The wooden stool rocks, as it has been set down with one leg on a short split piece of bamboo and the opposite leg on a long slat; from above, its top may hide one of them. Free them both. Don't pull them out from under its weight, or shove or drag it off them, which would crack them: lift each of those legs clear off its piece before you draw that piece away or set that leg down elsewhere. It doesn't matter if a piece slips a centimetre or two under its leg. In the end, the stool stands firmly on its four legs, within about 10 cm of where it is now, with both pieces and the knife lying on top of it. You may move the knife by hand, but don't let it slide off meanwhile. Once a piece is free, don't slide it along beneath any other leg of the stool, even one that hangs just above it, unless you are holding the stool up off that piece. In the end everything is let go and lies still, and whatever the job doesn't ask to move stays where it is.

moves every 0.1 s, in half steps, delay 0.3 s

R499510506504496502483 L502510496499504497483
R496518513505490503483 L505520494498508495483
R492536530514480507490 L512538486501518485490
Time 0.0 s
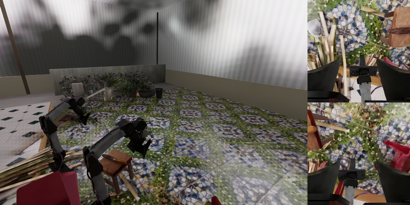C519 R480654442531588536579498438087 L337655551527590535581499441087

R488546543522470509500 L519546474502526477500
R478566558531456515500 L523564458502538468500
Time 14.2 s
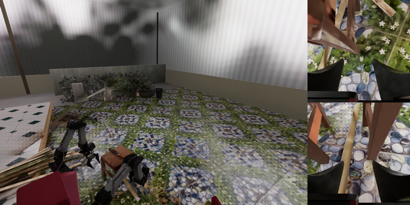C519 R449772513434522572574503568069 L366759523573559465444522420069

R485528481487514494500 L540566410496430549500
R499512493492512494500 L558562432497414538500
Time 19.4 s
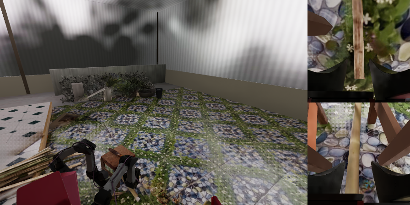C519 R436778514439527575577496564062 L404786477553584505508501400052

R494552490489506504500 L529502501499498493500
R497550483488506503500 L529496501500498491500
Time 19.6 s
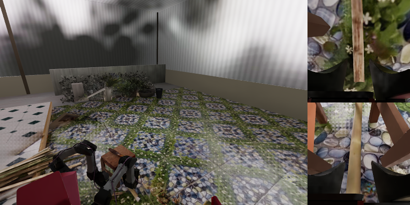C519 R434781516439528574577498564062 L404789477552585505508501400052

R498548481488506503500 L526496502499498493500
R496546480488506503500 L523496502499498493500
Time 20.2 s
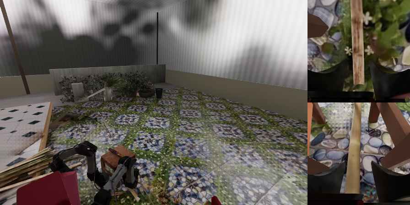C519 R434783517440528575577498563062 L405791477553585505508501400052

R501506498 L508498502
L506498501
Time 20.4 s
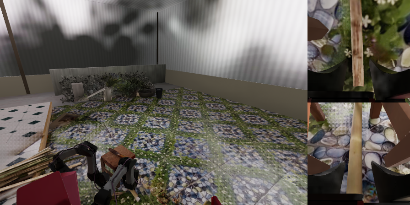C519 R433786516440530574578501562062 L406791477554584505508501400052

hold
hold
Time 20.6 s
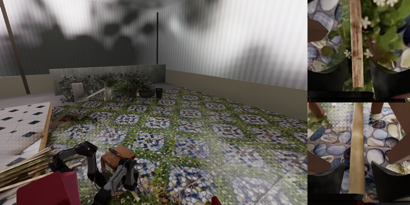C519 R433788515441531574579502562062 L407791477555584505508501400052

hold
hold
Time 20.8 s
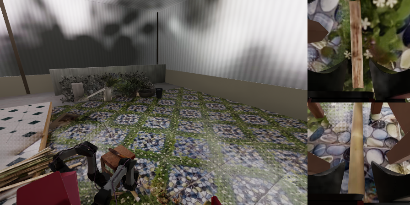C519 R433788515441531575579502562062 L407791477555583505508501400052

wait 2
R498494504502498501460 L502498501500500500460
R498486508504498500460 L502498501500500500460
R498484508504498500460 L504494502500500500466
R499484506504498500462 L504488500501500498475
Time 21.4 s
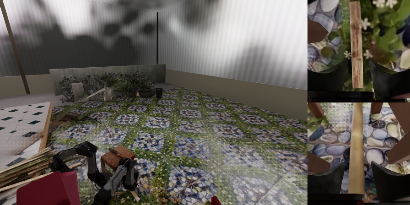C519 R433788515441531575579502562062 L407791477555583505508501400052

R503474508504496500462 L504482500499500497475
R505466507507496499462 L504474497499502497475
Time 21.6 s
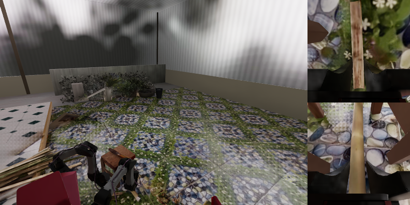C519 R433788515441531575579502562038 L407791477555583505508501400025

R509456504509496500490 L499464493500504500490
R513448502509494500490 L495454488500508500490
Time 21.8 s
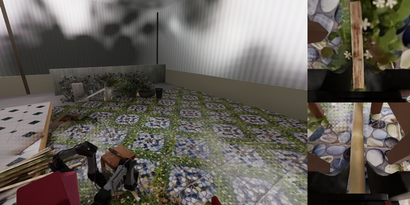C519 R433788515441531575579502562038 L407791477555583505508501400025

R518442491509494500490 L488428479499518502490
R524438487509494500490 L488410470499528502490
R540432477512494499490 L485384462497542501490
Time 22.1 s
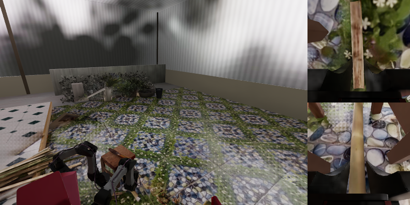C519 R433788514441531574578502562038 L406790477555584505508501400025

R552424472512494497490 L480368455495552502490
R563418457516494495490 L479350456493562501490
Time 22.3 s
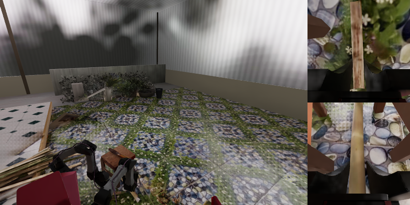C519 R432788513440531574578502563038 L405788477553585505507502400025

R567414450520492492490 L484338459490568497490
R571410441520492490490 L495330473486566493490
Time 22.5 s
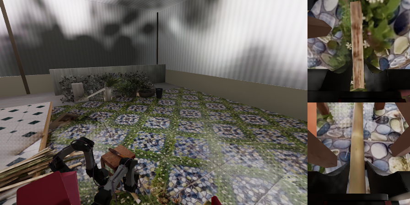C519 R435787508440532573578504562038 L402779476551586500497502400025

R574406436521492488490 L500328487484562492490
R575398434523492485490 L505334512483552489490
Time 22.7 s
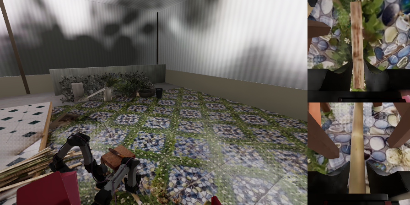C519 R438785504441533574579505561038 L400771474548588495487501401025

R576392437525492481490 L518332522481546484490
R575388439524494478490 L533332536482538478490
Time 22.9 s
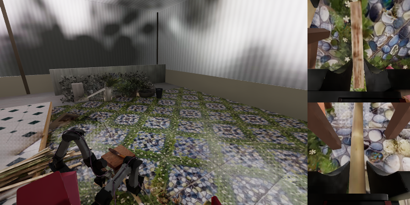C519 R444782495442535574580506560038 L398755472544588483468497405025

R576388441524494474490 L538334545483534476490
R574386440520496472490 L541352558485528477490
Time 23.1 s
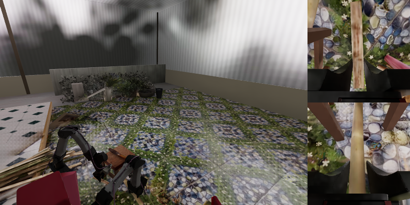C519 R450778487443537573580508559038 L397744475539589476459493409025

R574388440517496470490 L542366565486524478490
R577388442514498467490 L544382575490520480490
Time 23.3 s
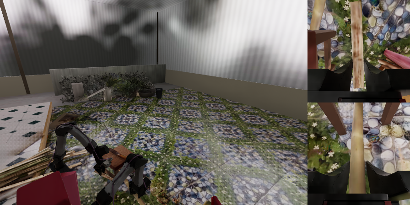C519 R454773480444540572581509558038 L398733480538587470454490412025

R579390443512498466490 L546392583492518480490
R576388441508500466490 L552408594494518481490
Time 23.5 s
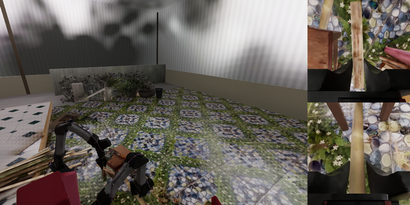C519 R459766473445543571581509558038 L401723486538586466450488414025

R575386443503500466490 L553430602495516482490
R572384444501500467490 L555452607499514484490
